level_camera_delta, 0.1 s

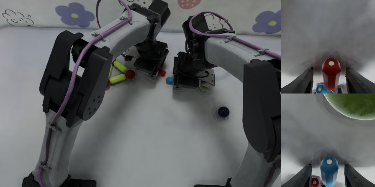R 103 705 293, -28 96 3, -7 1 -100, 40. L 40 706 328, 25 96 -12, 47 -1 88, 40. Camera 721, -2 94 33, 100 2 0

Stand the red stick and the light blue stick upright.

R499502498499500501499 L500501500500500501501
